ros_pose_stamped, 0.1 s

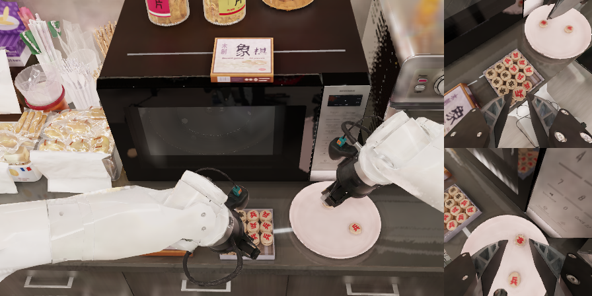R 564 -164 54, 29 31 -91, 72 -69 0, 38. L 444 28 59, 33 -25 -91, -61 -80 0, 25. Camera 2 0 847, 65 7 -75, 5 -100 -5
right_pose: {position: {x: 0.5643, y: -0.1636, z: 0.0542}, orientation: {x: -0.898, y: -0.384, z: -0.200, w: 0.085}}
right_gripper: {position: 0.0376}
left_pose: {position: {x: 0.4442, y: 0.0281, z: 0.0589}, orientation: {x: 0.926, y: -0.312, z: 0.203, w: 0.068}}
left_gripper: {position: 0.0248}

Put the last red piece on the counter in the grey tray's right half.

right_pose: {position: {x: 0.5665, y: -0.1672, z: 0.0436}, orientation: {x: -0.898, y: -0.382, z: -0.199, w: 0.085}}
right_gripper: {position: 0.0384}
left_pose: {position: {x: 0.4458, y: 0.0038, z: 0.0479}, orientation: {x: 0.925, y: -0.312, z: 0.205, w: 0.068}}
left_gripper: {position: 0.0213}
